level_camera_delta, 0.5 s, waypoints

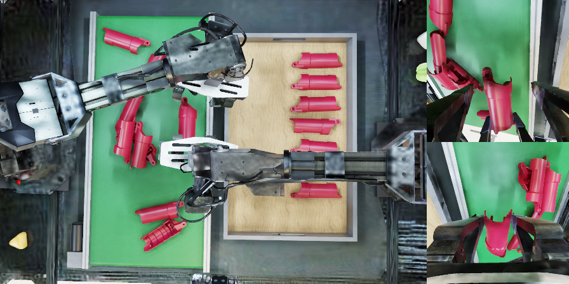R -75 741 16, -34 93 16, -94 -35 4, 37. L -57 727 112, -32 93 -16, 94 30 -14, 64. Camera 885, -3 100 3, 100 3 0

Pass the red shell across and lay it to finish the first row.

R579507426476557480463 L452496576521446498501
